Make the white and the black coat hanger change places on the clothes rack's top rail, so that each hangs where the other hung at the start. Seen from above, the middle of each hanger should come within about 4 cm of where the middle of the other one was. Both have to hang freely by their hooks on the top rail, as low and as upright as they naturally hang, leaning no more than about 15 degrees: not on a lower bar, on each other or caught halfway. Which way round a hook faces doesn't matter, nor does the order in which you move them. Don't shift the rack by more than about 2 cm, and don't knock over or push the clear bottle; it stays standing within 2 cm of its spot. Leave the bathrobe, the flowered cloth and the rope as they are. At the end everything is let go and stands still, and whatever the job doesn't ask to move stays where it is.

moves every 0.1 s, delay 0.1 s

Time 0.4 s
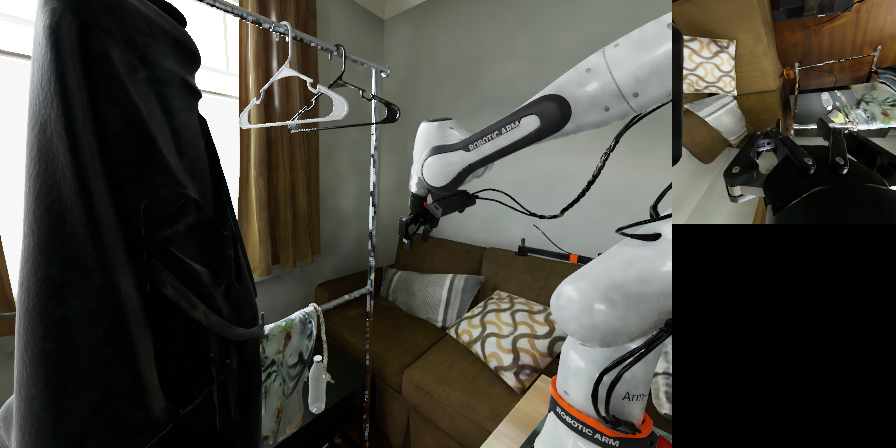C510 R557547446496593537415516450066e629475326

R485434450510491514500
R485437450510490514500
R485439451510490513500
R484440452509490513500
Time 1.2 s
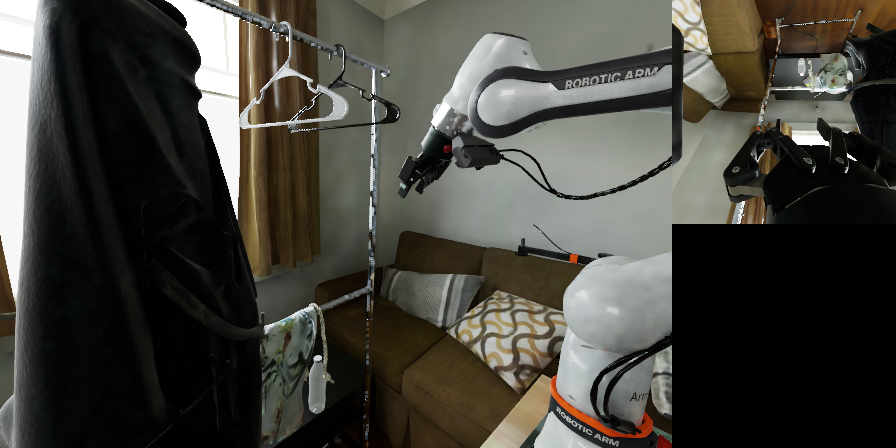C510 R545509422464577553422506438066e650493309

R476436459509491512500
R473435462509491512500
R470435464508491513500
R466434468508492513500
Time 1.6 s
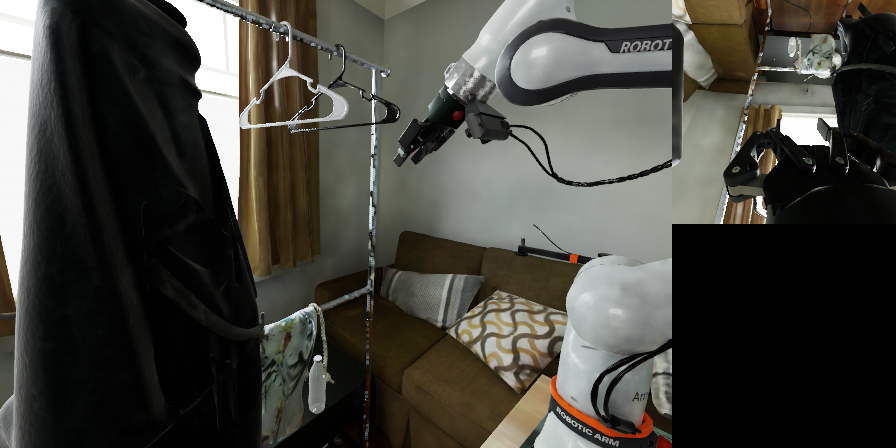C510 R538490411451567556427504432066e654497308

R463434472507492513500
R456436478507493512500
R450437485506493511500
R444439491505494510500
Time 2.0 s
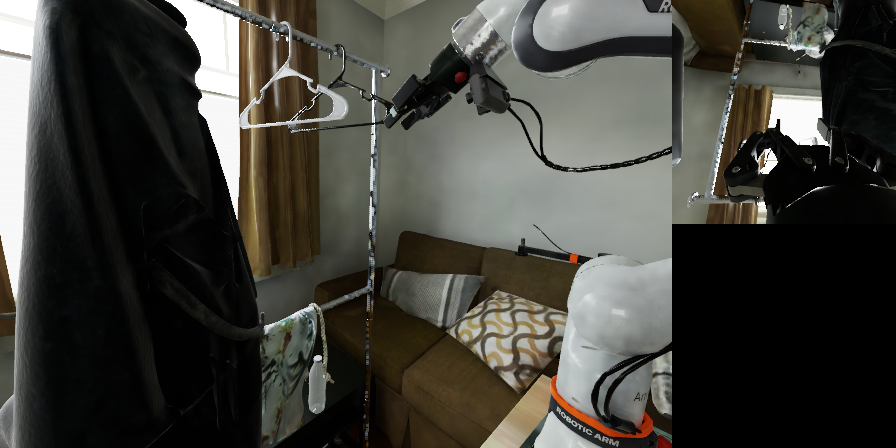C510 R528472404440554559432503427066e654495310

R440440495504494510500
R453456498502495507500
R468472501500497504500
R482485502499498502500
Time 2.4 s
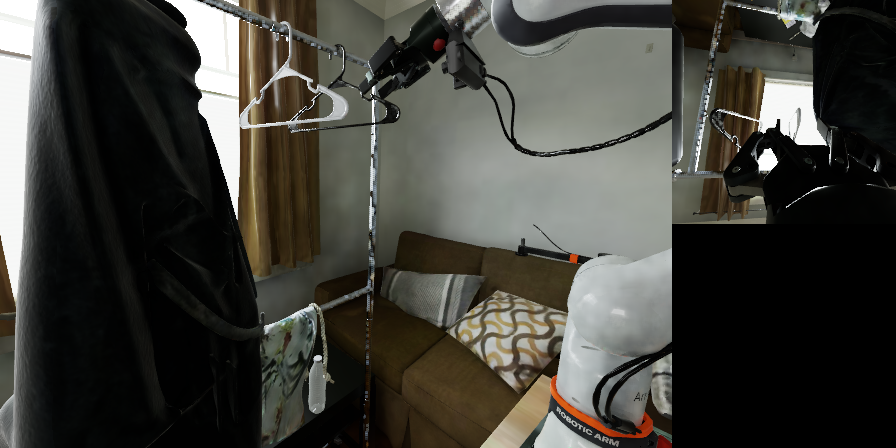C510 R516459403434547558435502424066e649489313

R490490500
R494492498
R496493498
R496494498
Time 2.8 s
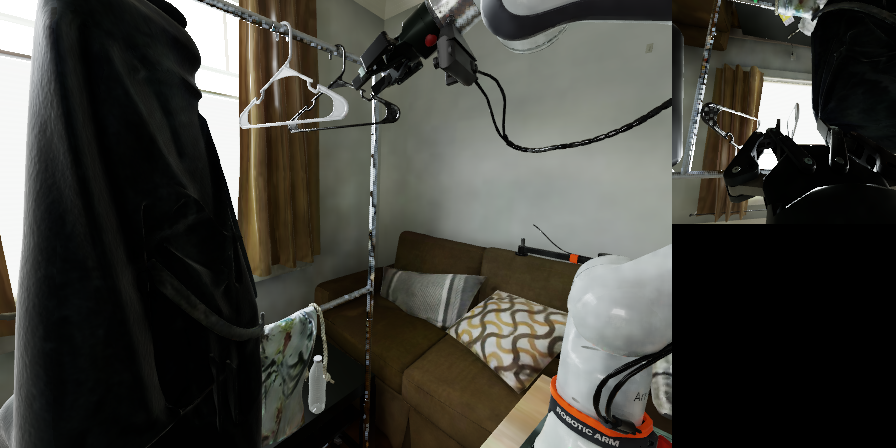C510 R514458403433547557436502424066e647487315

R496495498
R496496499
R496496499
R496497500
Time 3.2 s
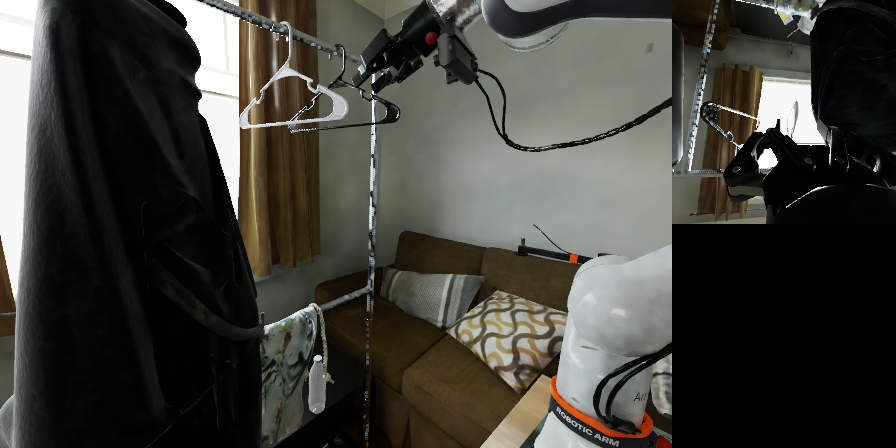C510 R514457403433547557436501423066e647487315

R497498500
R498499501
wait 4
R489506509
R480513517
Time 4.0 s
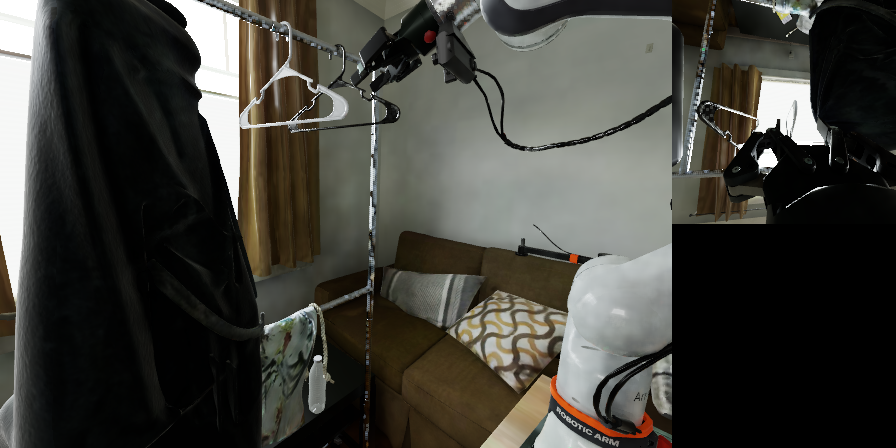C510 R513457403432547557436501423066e646485316

R473519524500501500478
R472522526499501500478
R477520523500501500481
R482516518500501500491
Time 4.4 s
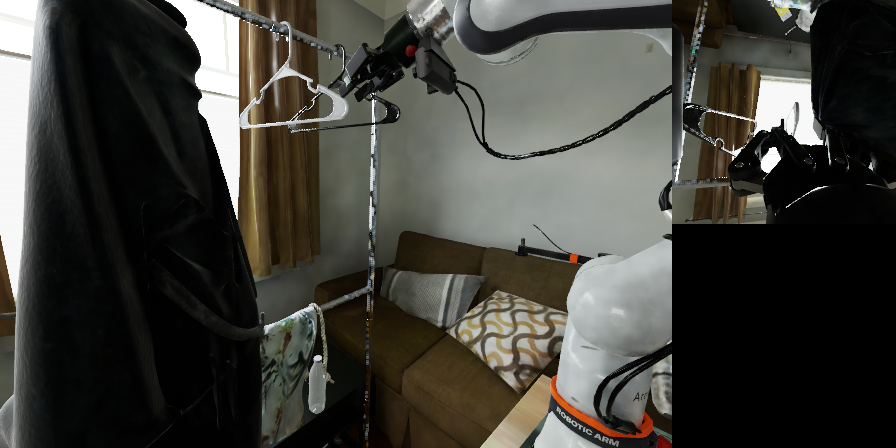C510 R505461410432547556436500423044e641482319

R486513514
R490511511
R493509509
R494508507
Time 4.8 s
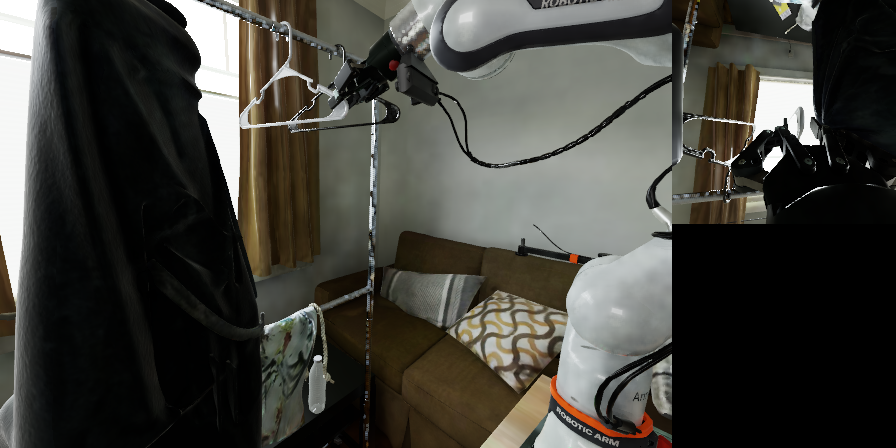C510 R500465414432547556437500423044e638479321

R496507506
R496507506
R499505504501501500460
R500504503501501500460
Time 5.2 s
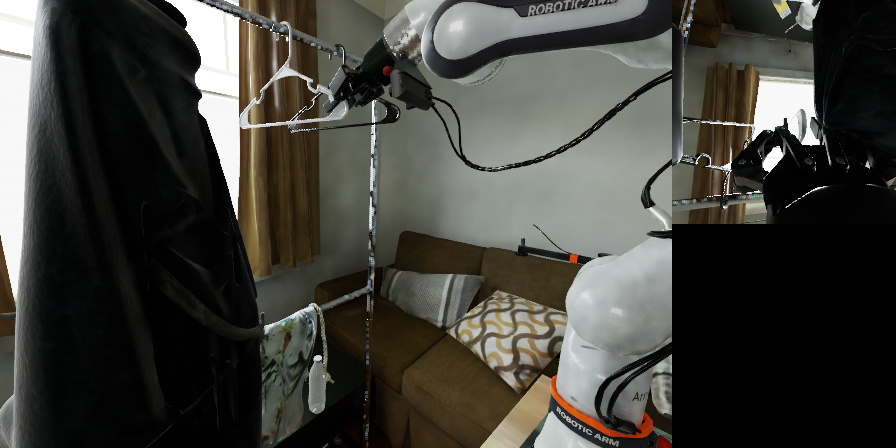C510 R498466415432547556437499423041e636478322

R502503501501501500460
R503502501501501500469
R503502500501501500479
R503502500501501500488
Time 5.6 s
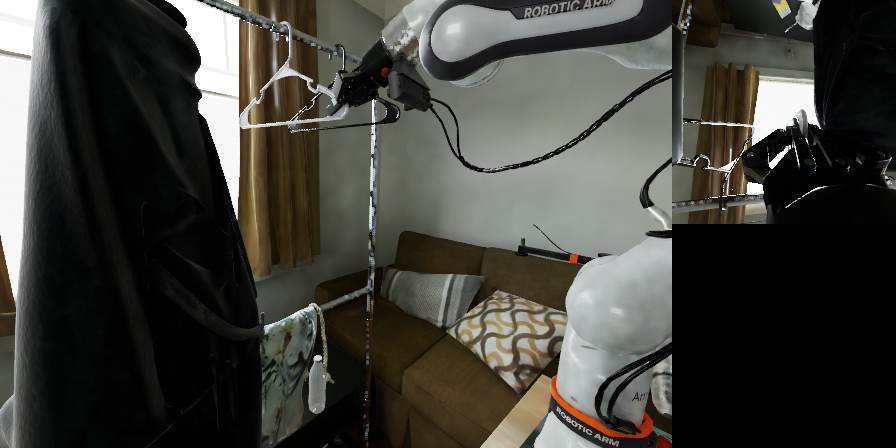C510 R498466415431547556437499423007e636478323

R503503500501501500493
R503503500501501500493
R503503500501501500493
R503503500
R503503501
R503503501
R504502500
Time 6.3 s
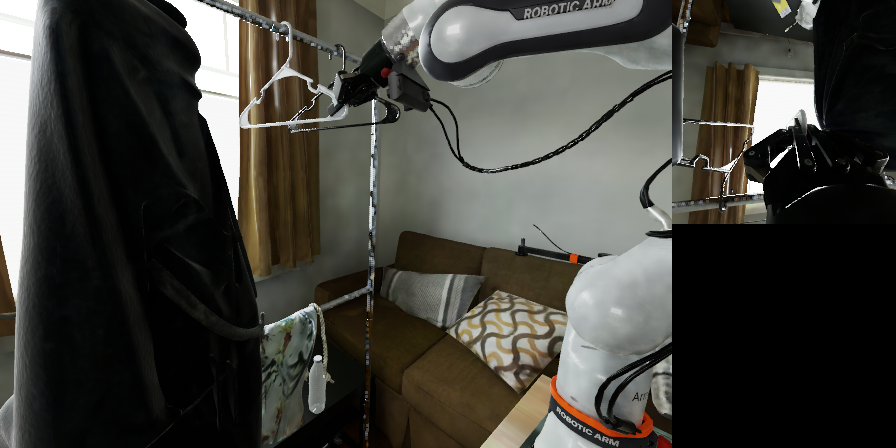C510 R498466416431546556437499423007e636478323

R504499500
R504496500
R504496500
R504496500
R504496500
R504496500
R504496500
R503498500
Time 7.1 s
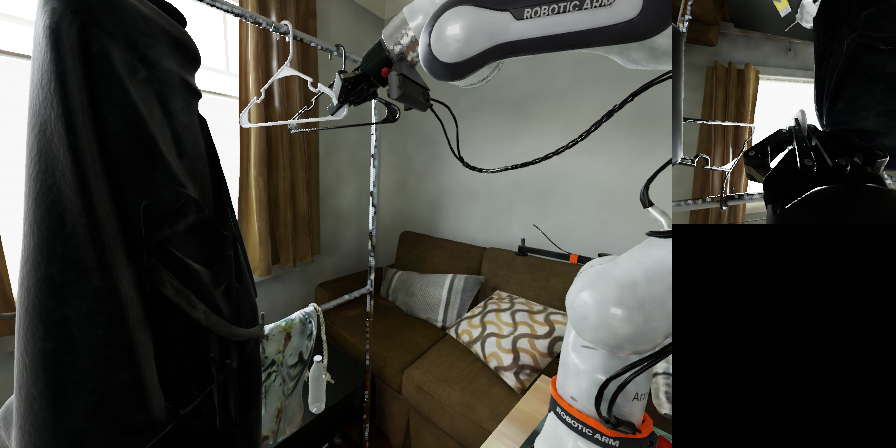C510 R498465416431546556436499423007e636478323

R503499500
R502501500
R502501500
R502501500
R502501500
R502501500
R502501500
hold
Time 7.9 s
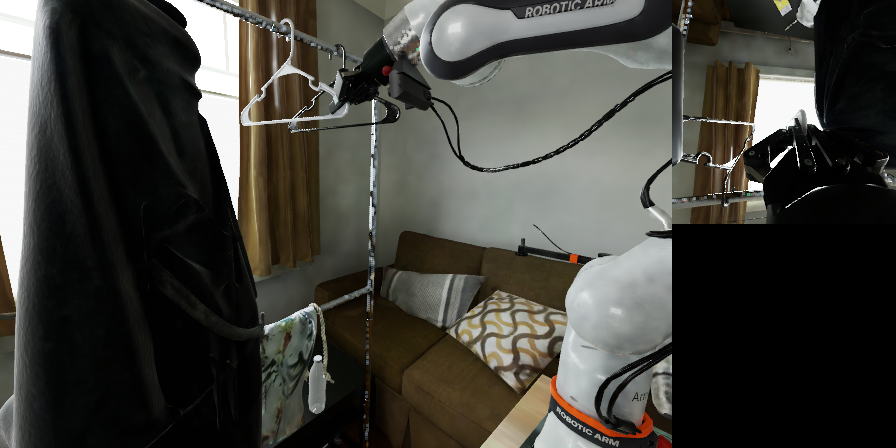C510 R499465416431546556436499423007e636478322

hold
hold
hold
hold
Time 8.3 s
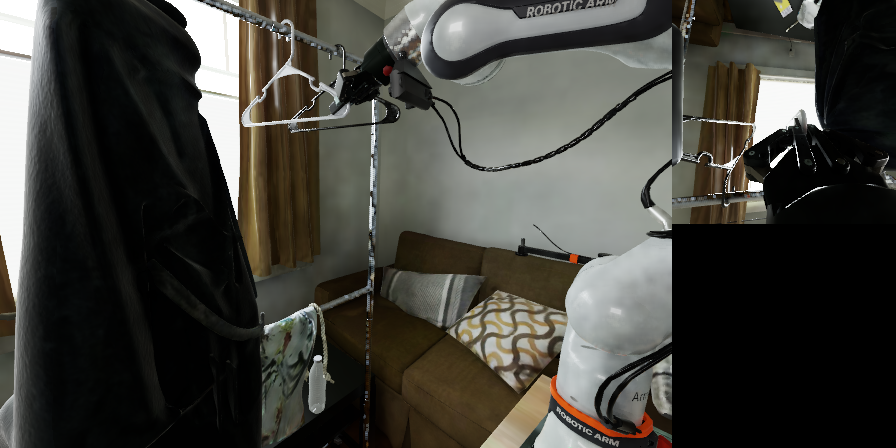C510 R499465416432546557436500423007e636478322

hold
R504494505
R509488509
R520488519500501500493
R529490527500501500493
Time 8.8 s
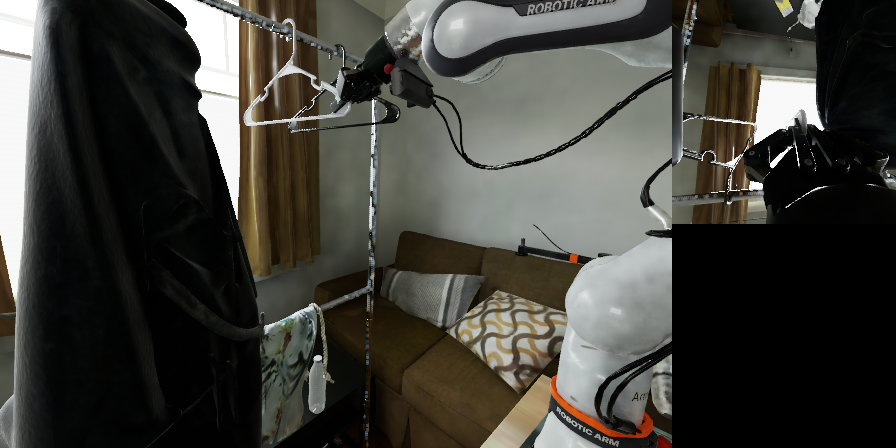C510 R501463417433546558435499424007e636478322

R524495523
R523501521501500499493
R522506519
R519513516
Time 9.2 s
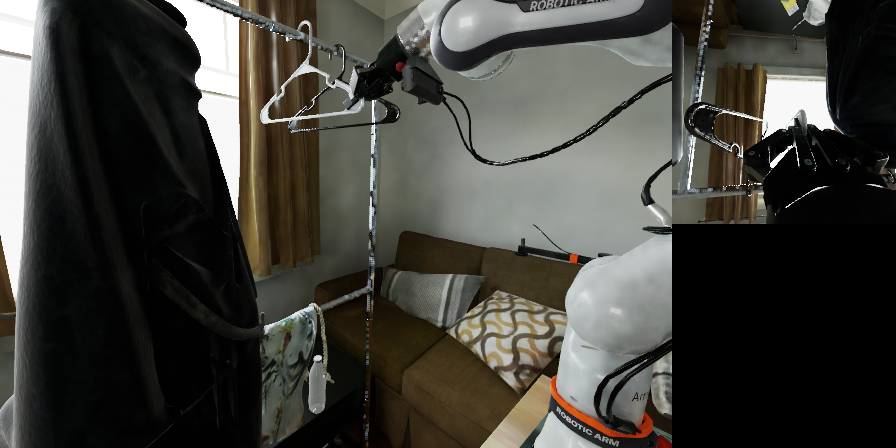C510 R509461425434546560432498426007e638479323

R518519514
R511518506501497498538
R505514500501497499538
R500509497502496500536
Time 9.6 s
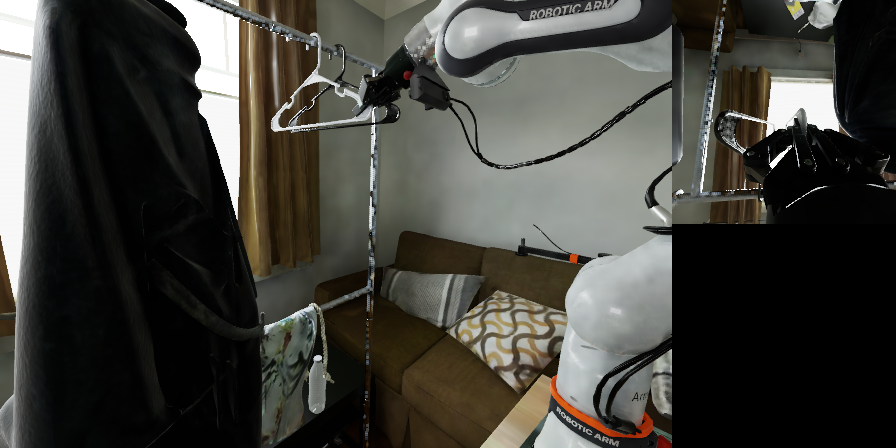C510 R514464430436548560431499427018e639479323

R499508496502496500526
R508500488502496500539
R518492480502496500530
R518491479502496500521
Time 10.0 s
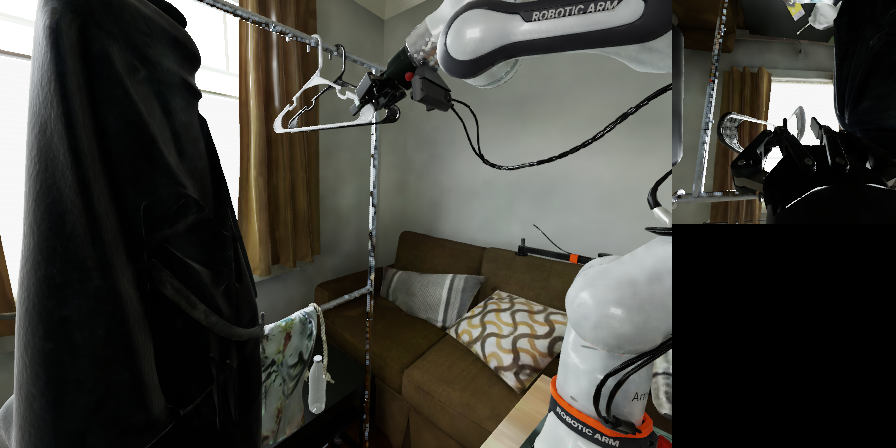C510 R515463428436547561431499428055e641480321

R526489476501496500511
R530487476500496500500
R524492482500495499500
R528493493500494499500
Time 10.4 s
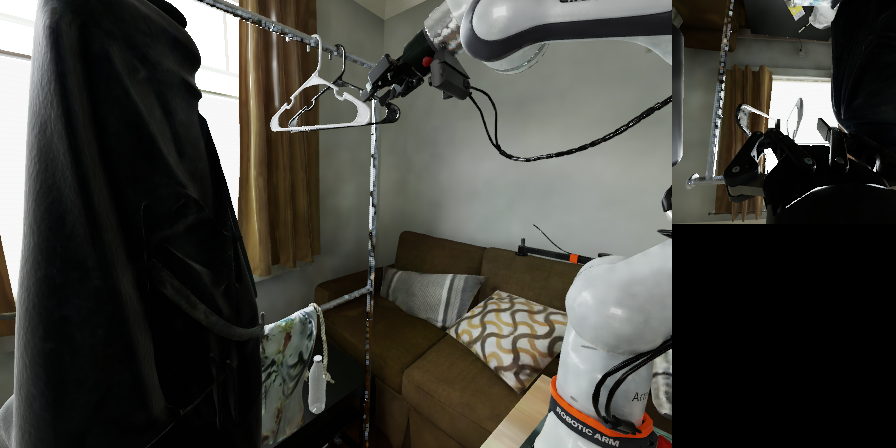C510 R523458422436546561431499428066e645484318

R531495504500493499500
R527497509500493499500
R527499517500492499500
R525501520500491499500
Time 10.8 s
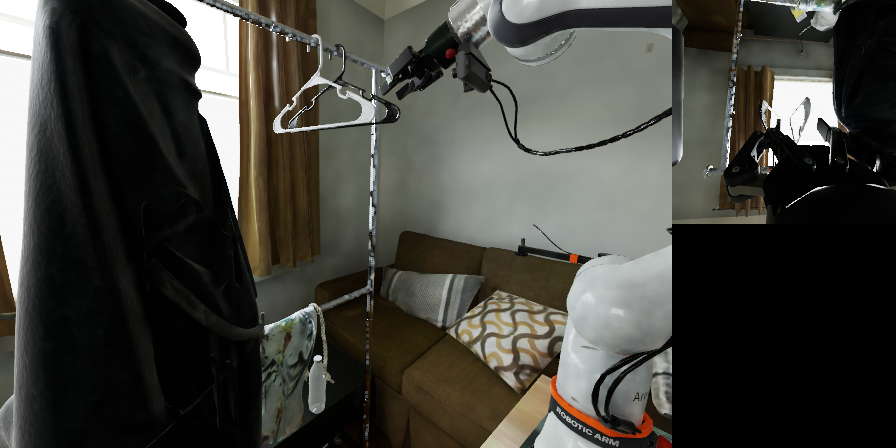C510 R534455425435546561432500427066e650487317

R522502521500491499500
R513503514500492499500
R509502511500492500500
R506502508500493499500
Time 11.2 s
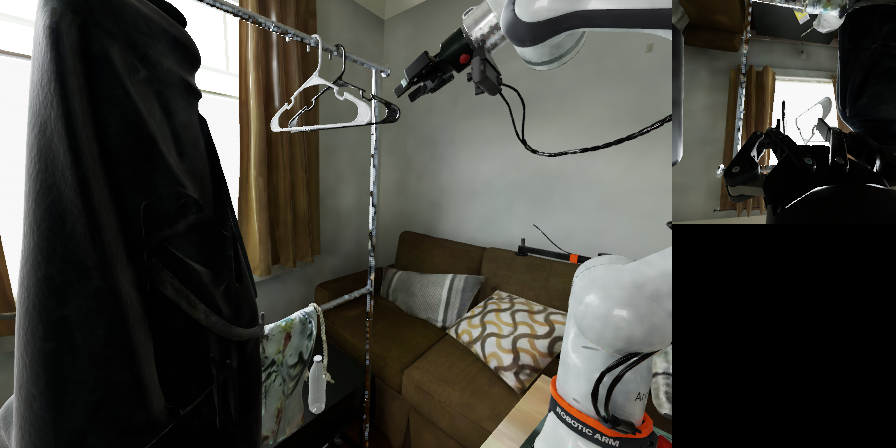C510 R541455431434546559434500425066e653488320

R507502508500493499500
R506502508500493499500
R504502506500493500500
R501502505500493500500
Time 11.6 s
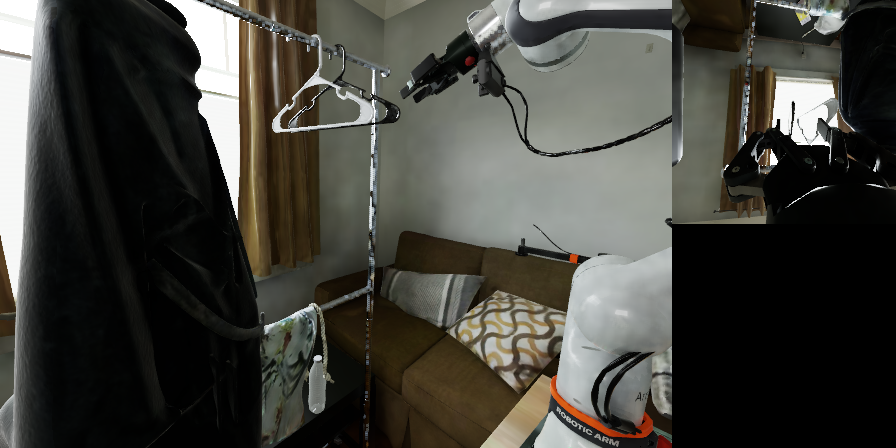C510 R546455435433547558434500424066e655488321

R500502504500493500500
R500502503500493500500
R500502503500493500500
R498502502500493500500
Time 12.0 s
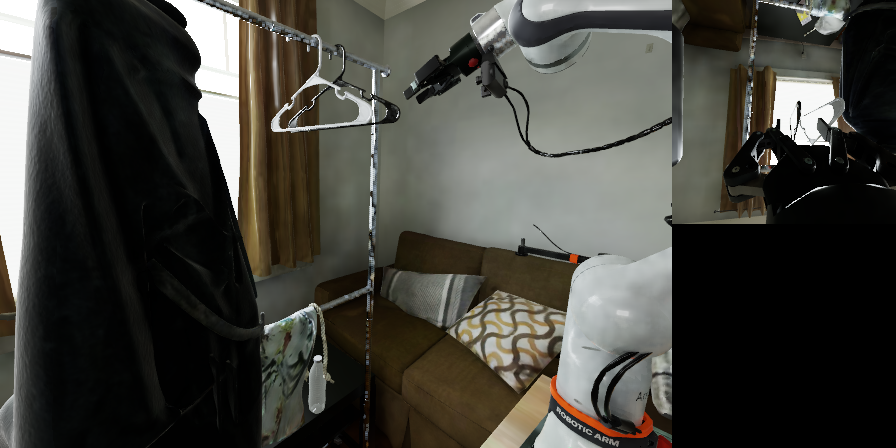C510 R548454437432546557435500424066e656488322

R496502500500494500500
R494502498500494500500
R493503497500494500500
R493503497500494500500
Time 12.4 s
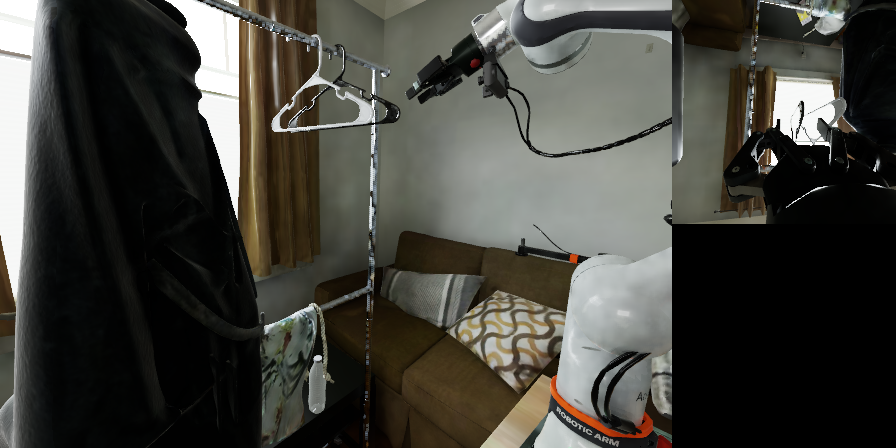C510 R549454437432546557435500424066e656488323

R493503497500494500500
R493503497500494500500
R493503497500494500500
R493503498500495500500
R494502498500496500500
R496501499
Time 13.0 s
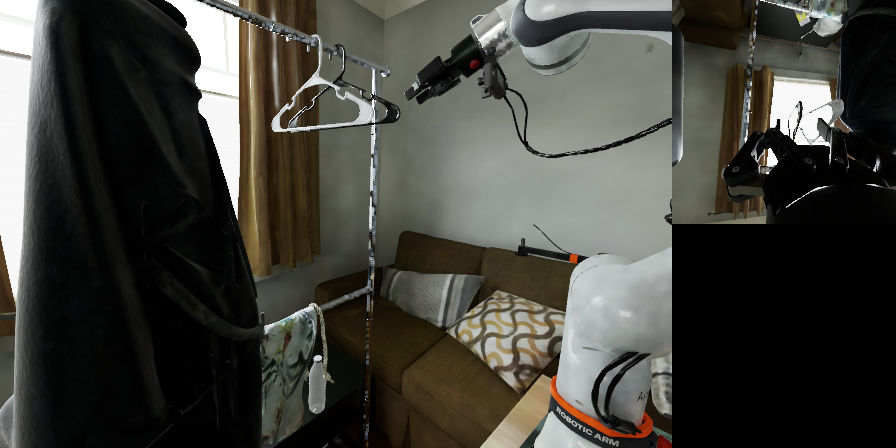C510 R548455437430547554439501421066e657488324

R497501500
R498501500
R498501500
R498501500
R498501500
R498501500
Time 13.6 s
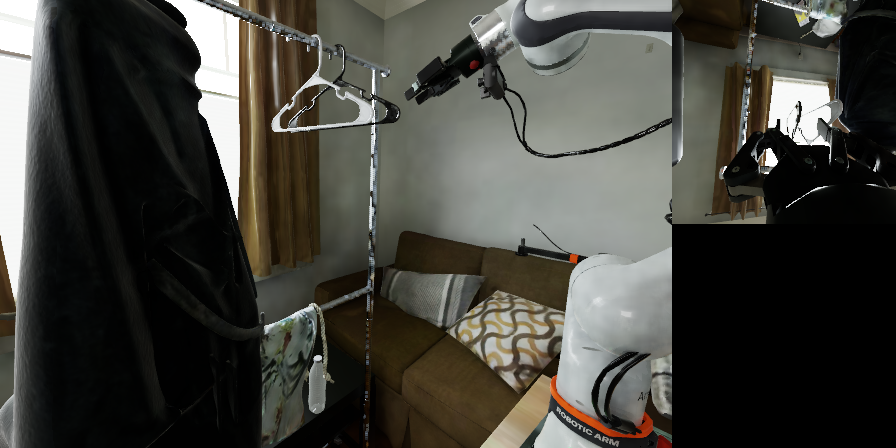C510 R547455437430547554439501421066e658488325

R498501500
hold
hold
R499501502
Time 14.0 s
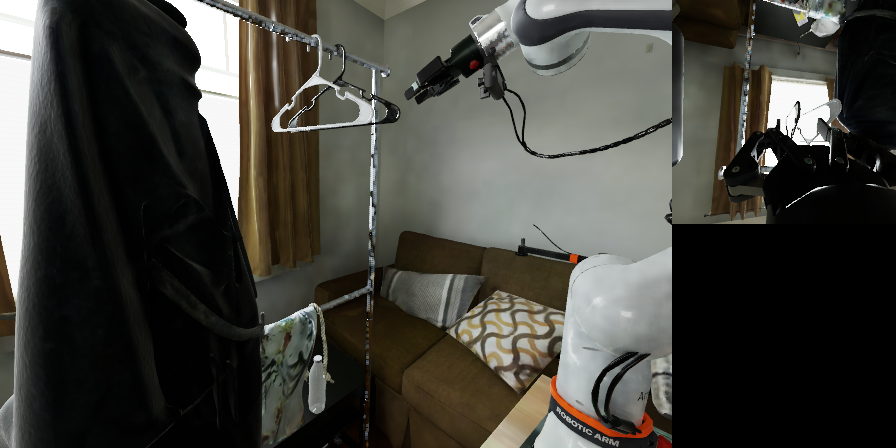C510 R547455436429546553440500420066e658488325

R499501502
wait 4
R492505507
R483511512
R475515517500501501478
R472516519501501501478
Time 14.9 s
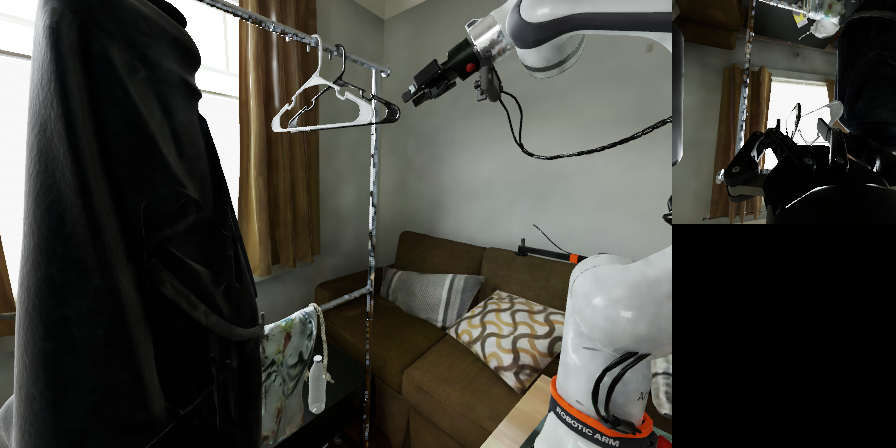C510 R544457439430547553440500420063e656486326

R475514516501501501481
R478510512501501501491
R482507508
R484504505
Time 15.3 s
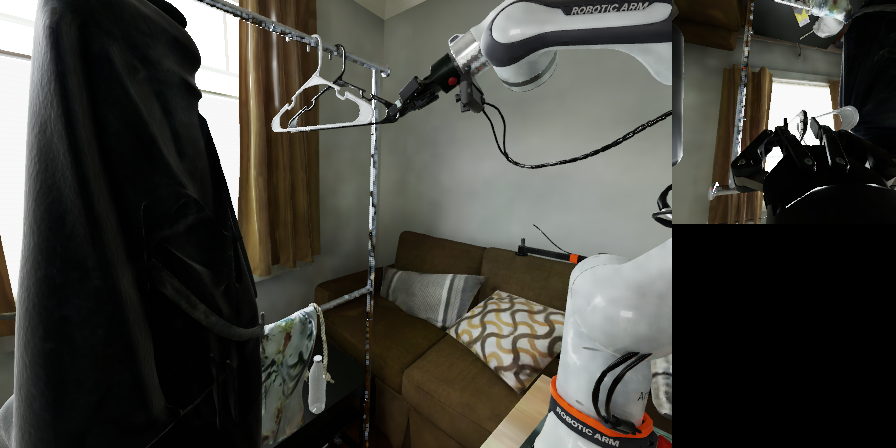C510 R538462444431548554439500421044e653483329

R486503503
R488503502
R488502502
R491501500
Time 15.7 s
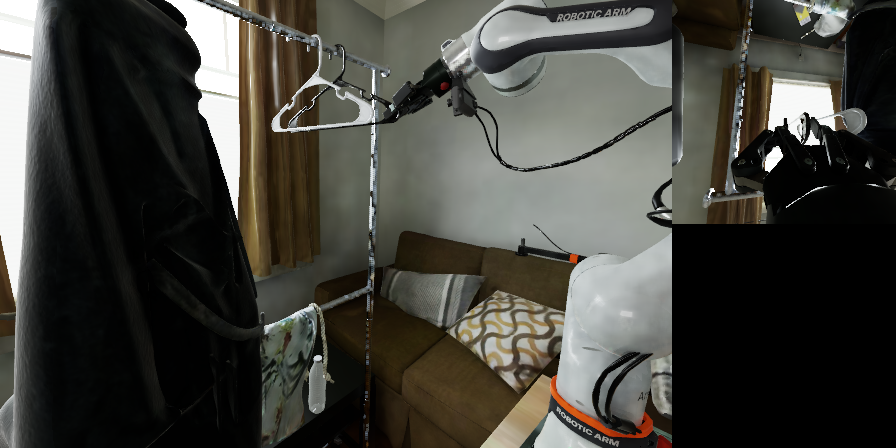C510 R535464446431548554439501421044e651481330

R493500499501500502460
R494499498501500502460
R495498497501500502460
R496498497501500502469
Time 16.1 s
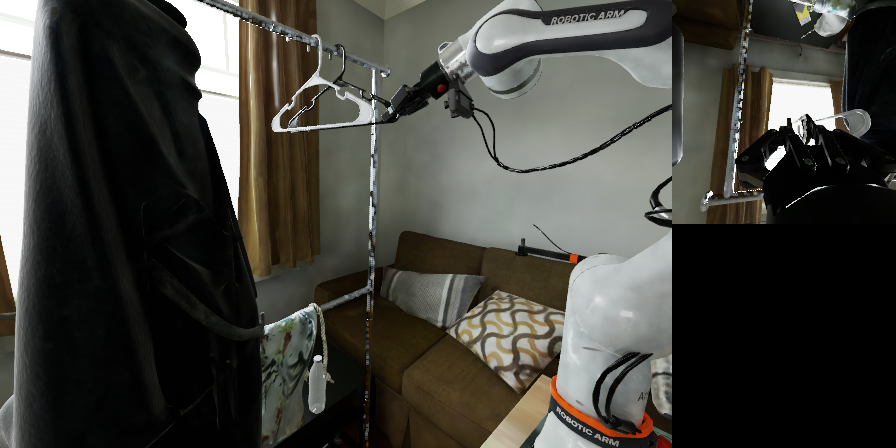C510 R534464447431548554439501421021e650481331

R496498496501500502479
R496498496501500502488
R496498496501500502493
R496498496501500502493
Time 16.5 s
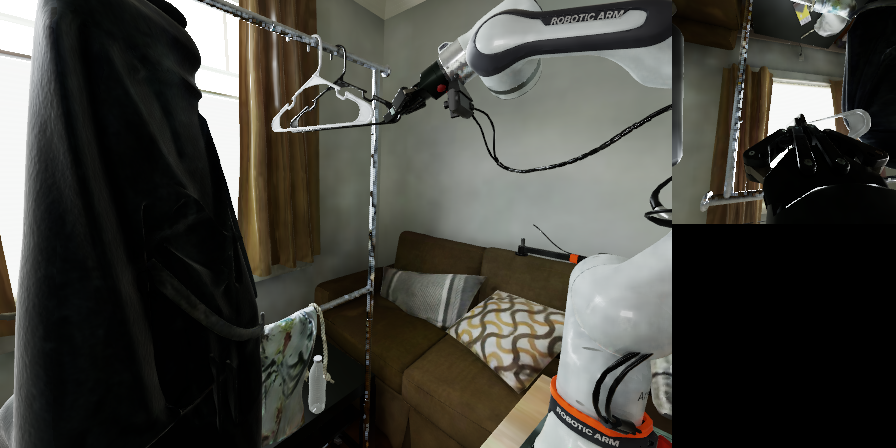C510 R534464447431548554439501421007e650481331

R496498496501500502493
R497498497
R498498497
R500499498
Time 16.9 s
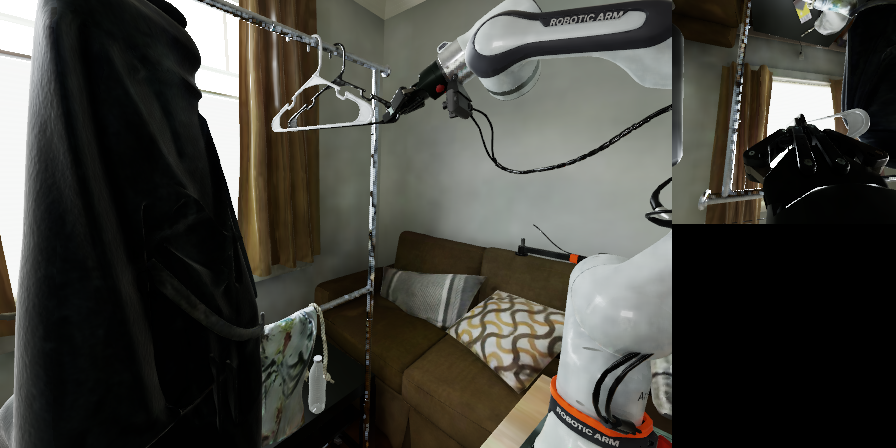C510 R533464446430547554439501421007e650481331

R501499498
R501496498
R501493498
R501493498
R501493498
R501493499
R501493499
R501494499
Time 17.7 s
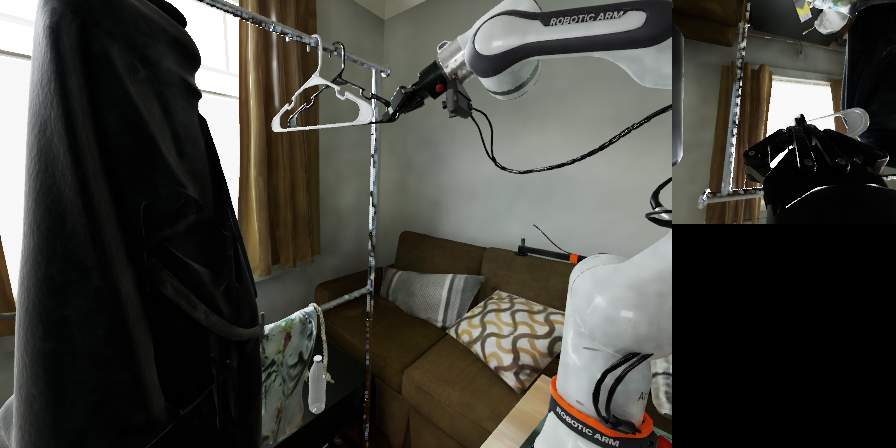C510 R533463446430546555439501421007e650481331

R501496499
R501497499
R501498499
R501498499
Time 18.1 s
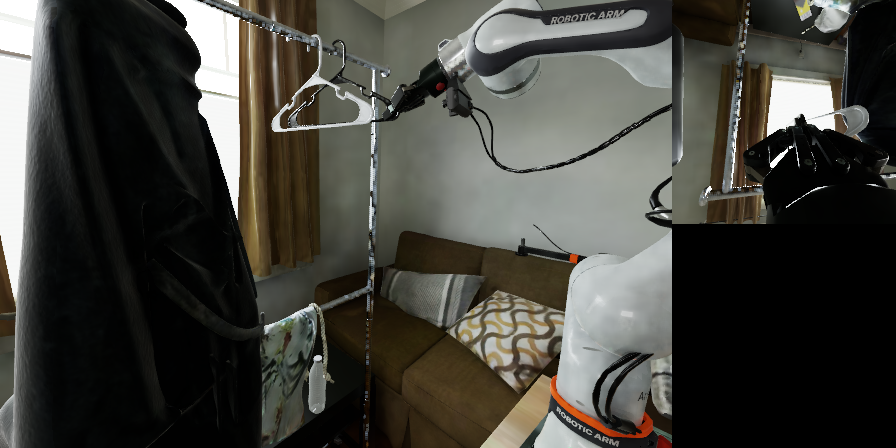C510 R533462446430546555439501421007e650481331

hold
hold
hold
hold
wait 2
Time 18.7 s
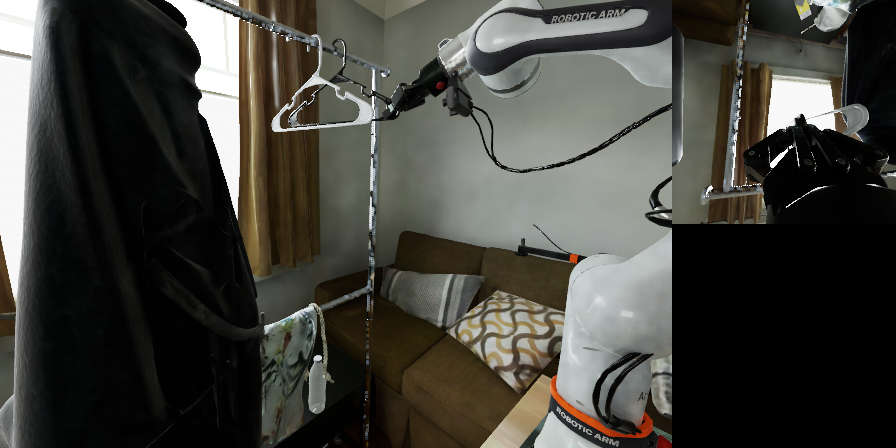C510 R533462446430546555439500421007e650481331

hold
hold
hold
hold
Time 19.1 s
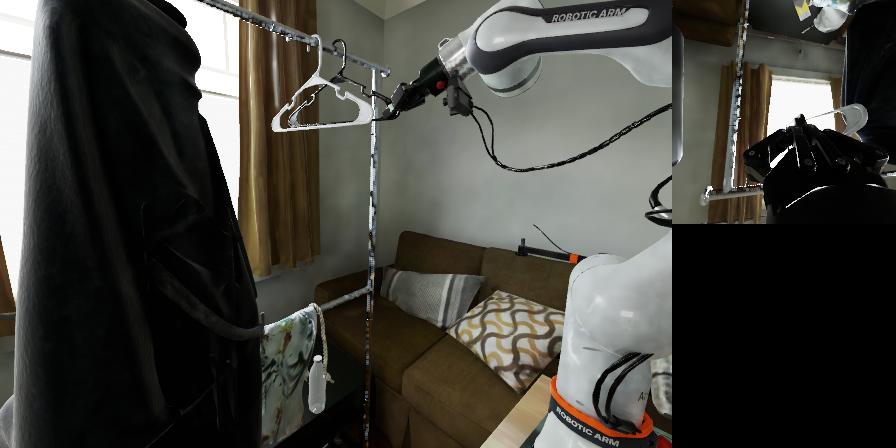C510 R533462446430546554439500421007e650481331

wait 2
R500491500
R500481500
R500473500
R499468501
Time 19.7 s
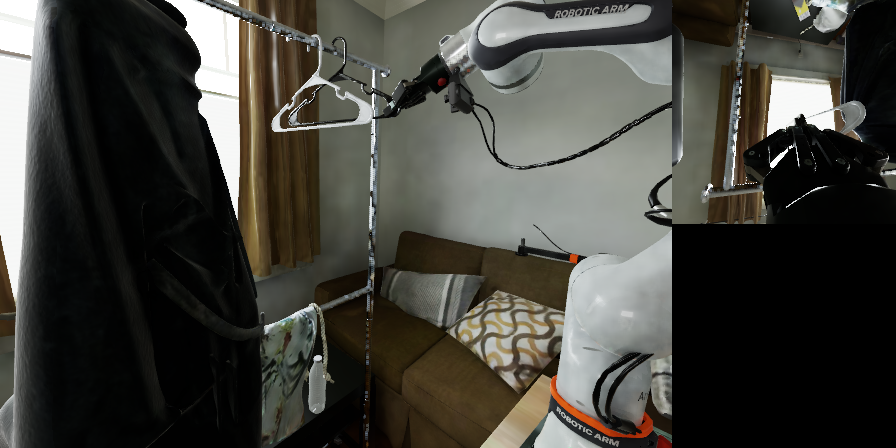C510 R534458445430546554439500421007e650481331

R508476496
R516486490
R524496483
R532501478
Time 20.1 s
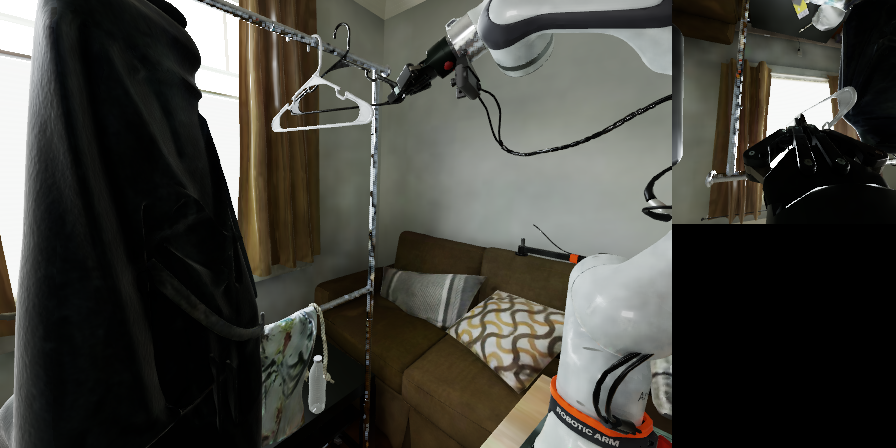C510 R537452442429546553440499420007e652482330

R537512475499501498493
R539523475499502497493
R531525482499502497493
R525535487499503495493
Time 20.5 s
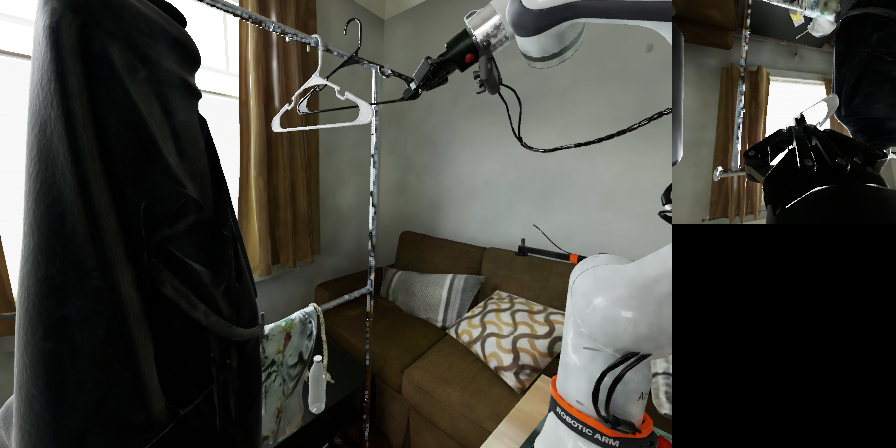C510 R546454434429548551440498420007e657487325

R521543491498503494493
R517544494498503493493
R519547495498503492493
R521549494497503491493
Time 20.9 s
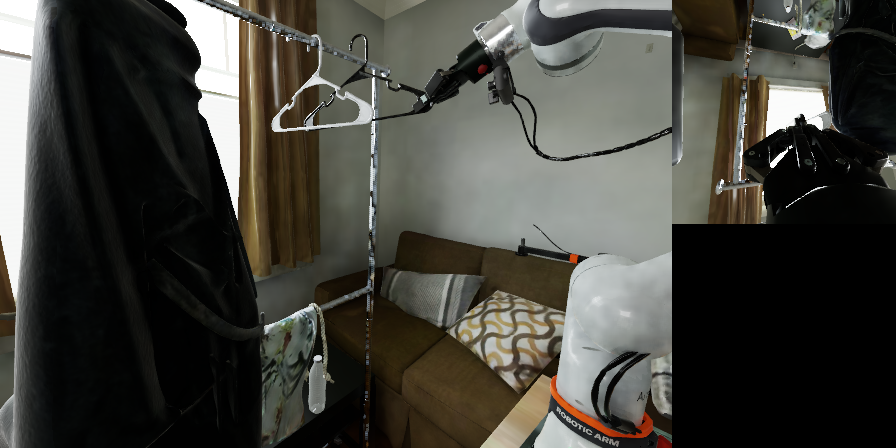C510 R550464431432554549440497420007e660492321

R521545495498502491493
R523546495497502490493
R525548496497502490493
R526550496496502489493
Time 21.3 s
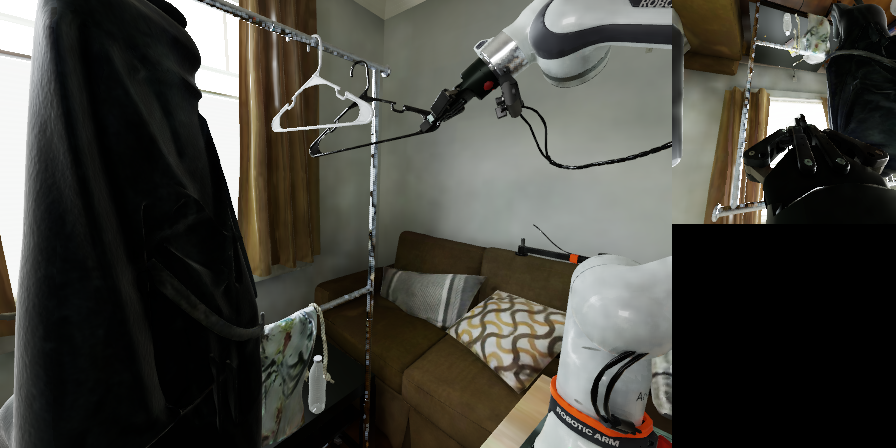C510 R555476427437563545440497420007e662496318

R521539499498502491493
R521539499498501491493
R521542499497501490493
R523547498497501488493
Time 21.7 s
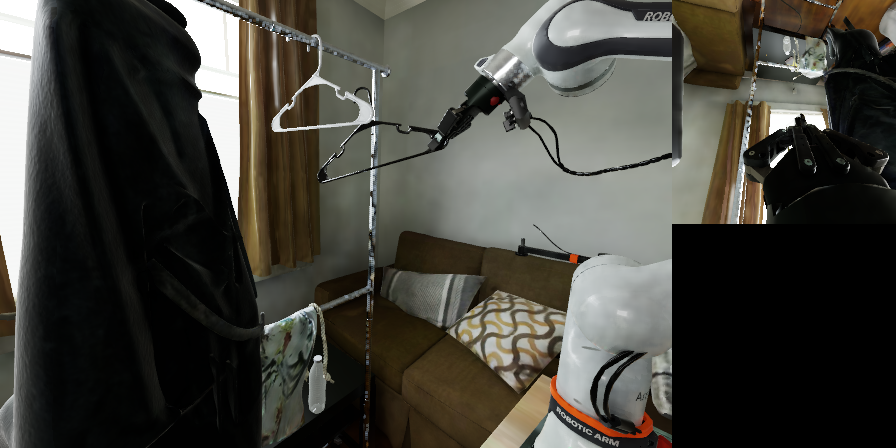C510 R560487425442570541439496421007e663498316

R524550499496501487493
R524551499496500487493
R523549499496500488493
R510541491497501490493
